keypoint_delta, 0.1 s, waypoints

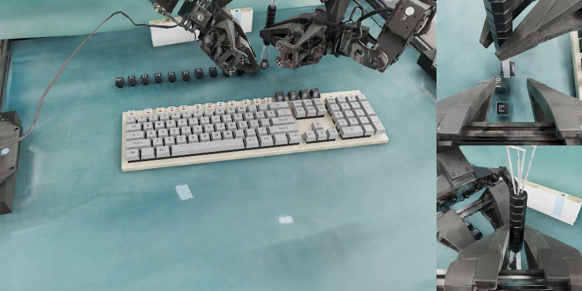R 94 385 639, -80 11 59, 60 2 80, 11. L 71 449 627, 73 68 12, 17 0 -99, 31. Camera 487, 1 74 67, 100 -1 0

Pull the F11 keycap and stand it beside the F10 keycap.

R504504506510505512498504494 L506495513504495497502495506
